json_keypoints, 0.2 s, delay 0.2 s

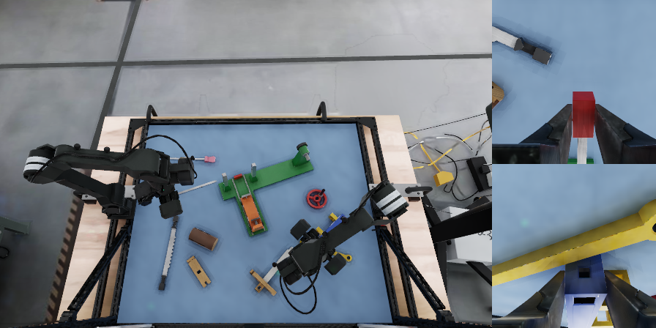R -122 -232 22, 34 -37 -86, 73 68 0, 26. L 14 264 115, 0 -1 -100, 94 33 0, 15. Camera -301 10 1031, 42 1 -91, 0 -100 -1
{"right": {"points": [-163.5, -187.5, 126.0, -139.0, -247.4, 22.4, -105.3, -216.1, 22.4]}, "left": {"points": [13.4, 264.6, 234.8, 30.2, 269.4, 114.8, -2.6, 257.8, 114.8]}}

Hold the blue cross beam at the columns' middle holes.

{"right": {"points": [-160.2, -188.0, 142.1, -126.2, -239.2, 38.5, -111.6, -225.6, 38.6]}, "left": {"points": [13.4, 264.7, 234.8, 23.2, 266.9, 114.8, 4.3, 260.3, 114.8]}}
